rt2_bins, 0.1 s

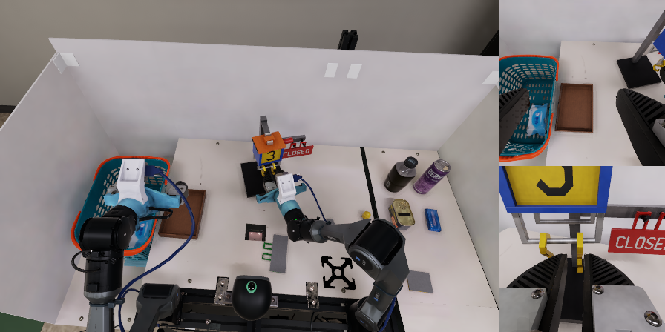R 401 -16 130, 92 33 -22, 34 -94 0, 18. L 217 288 328, 78 -1 -63, 0 -100 3, 97. Camera -142 44 952, 57 2 -82, 6 -100 1

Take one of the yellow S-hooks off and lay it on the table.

0 128 128 128 128 128 128 211 128 128 128 128 128 128 0
